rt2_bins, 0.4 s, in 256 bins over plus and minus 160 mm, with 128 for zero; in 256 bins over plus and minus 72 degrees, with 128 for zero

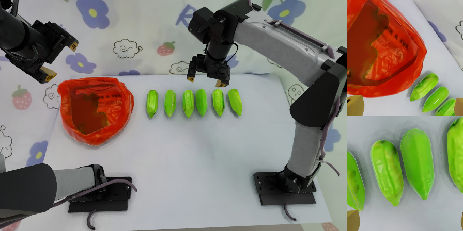R 327 -48 156, 5 5 -100, -23 -97 -6, 79. L 276 350 310, 45 -1 -89, 70 -62 36, 69. Camera -51 93 640, 45 -4 -89, -4 -100 3

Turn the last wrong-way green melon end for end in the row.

0 128 128 128 128 128 128 38 128 128 128 128 128 128 64
